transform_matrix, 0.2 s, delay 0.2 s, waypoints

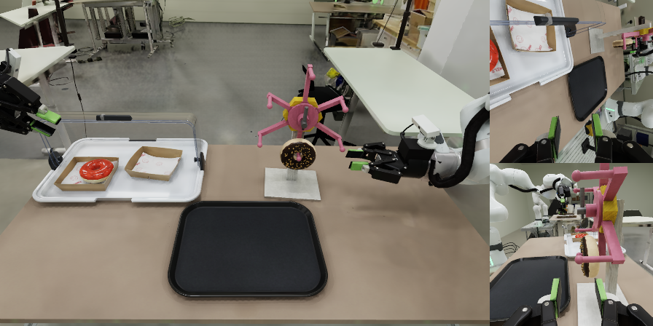R 503 -269 154, 9 100 0, 100 -9 -1, 47. L 492 430 254, 3 -81 -58, -12 -58 81, 43. Camera -56 14 581, 79 -2 -62, -1 -100 2
right matrix: 0.007 0.996 0.086 0.503 0.001 -0.086 0.996 -0.269 1.000 -0.007 -0.002 0.154; gripper: 0.047
left matrix: 0.992 -0.122 0.027 0.492 -0.049 -0.579 -0.814 0.430 0.115 0.806 -0.580 0.254; gripper: 0.043

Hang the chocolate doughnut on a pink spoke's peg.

right matrix: -0.005 0.996 0.091 0.502 -0.004 -0.091 0.996 -0.271 1.000 0.005 0.004 0.154
left matrix: 0.992 -0.128 0.025 0.492 -0.054 -0.580 -0.813 0.430 0.118 0.804 -0.582 0.254
